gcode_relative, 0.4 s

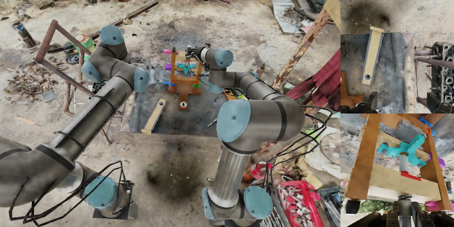R 738 -26 304, 73 44 -52, -52 86 0, 24. L 489 270 305, 20 0 -98, 5 100 1, 81. Camera -135 47 1015, 54 1 -84, 6 -100 2

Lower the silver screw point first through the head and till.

T1 G91 G1 X0.0 Y0.0 Z-0.3 A-0.5 B0.5 C0.0 S39.5
